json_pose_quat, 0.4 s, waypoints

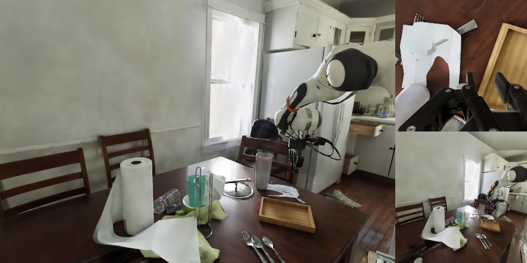R 405 -486 175, -2 -1 -100, -53 85 0, 30. Camera 189 575 584, 60 -77 -22, -79 -62 1
{"arm": {"position": [0.405, -0.486, 0.175], "rotation": [0.011, 0.278, -0.960, 0.001], "gripper": 0.030}}

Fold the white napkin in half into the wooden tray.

{"arm": {"position": [0.459, -0.497, 0.052], "rotation": [-0.099, 0.273, -0.956, -0.032]}}
